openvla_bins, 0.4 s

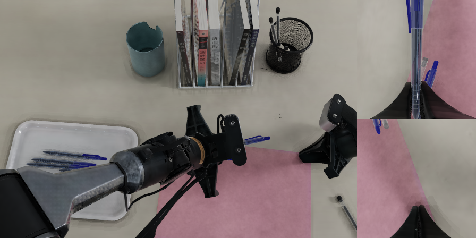R 259 73 878, -67 33 66, 43 -56 71, 0. L 73 57 844, 41 0 91, 20 98 -9, 8. Camera 853, -2 -40 -92

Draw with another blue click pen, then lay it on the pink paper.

128 128 128 128 128 128 0 102 134 126 103 95 167 0
